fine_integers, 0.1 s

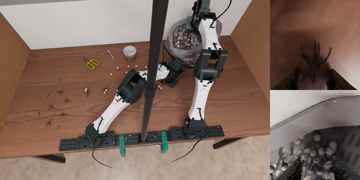R 591 -361 262, 72 -15 -68, -20 -98 0, 32. L 345 -229 16, 24 -32 -92, -81 -59 -1, 27. Camera -199 43 879, 51 -3 -86, -8 -100 -2
59060,-36055,26193,27892,-2862,12244,3229,34467,-22864,1559,25918,-13239,5475,2728

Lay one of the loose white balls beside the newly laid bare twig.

59057,-36061,26192,27891,-2863,12245,3238,34612,-22945,4452,25834,-13188,5664,2656
